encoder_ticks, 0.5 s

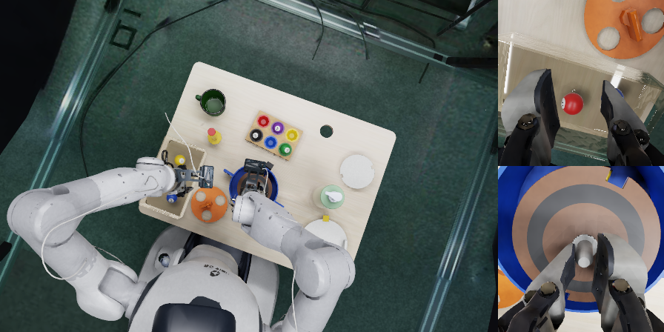R joints -146 92 127 -109 95 35 0, 377 -19 93, 30 5 -95, 17 -99 0, 13. L joints 126 59 -101 -126 -6 -16 -11, 325 183 169, 11 -33 -94, -95 -31 0, 34. Camera 334 -13 1535, 8 3 -100, 34 -94 0
389,3096,3494,812,3131,2449,2051,13,3479,2715,896,611,1981,1863,1919,34

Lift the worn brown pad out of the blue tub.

409,3091,3506,807,3132,2453,2066,0,3479,2715,896,611,1981,1863,1919,35
